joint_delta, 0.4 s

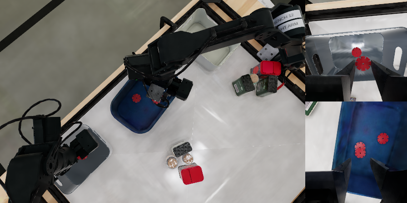R joints -34 127 106 -64 -10 -55, 228 -69 70, -10 19 -98, 93 36 -3, 36. L joints 53 102 76 -63 -1 -32, 258 266 88, 1 -1 -100, -8 -100 1, 30. Camera 140 48 755, 11 -10 -99, -70 -72 -1

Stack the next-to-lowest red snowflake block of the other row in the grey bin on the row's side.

R505519480543493495500 L512498463531498481489
